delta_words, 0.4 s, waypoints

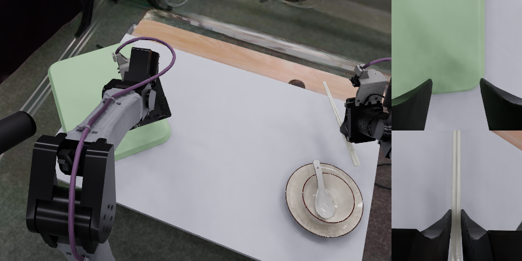R 369 743 411, -11 74 67, 99 0 16, 11. L -122 750 441, -11 87 49, 94 -6 32, 62. Camera 837, 0 88 48, 100 0 0

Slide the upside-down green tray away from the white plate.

R tipaway 0 close 11 L right 50 away 31 tipaway 7 ccw 1 tipleft 1 close 1
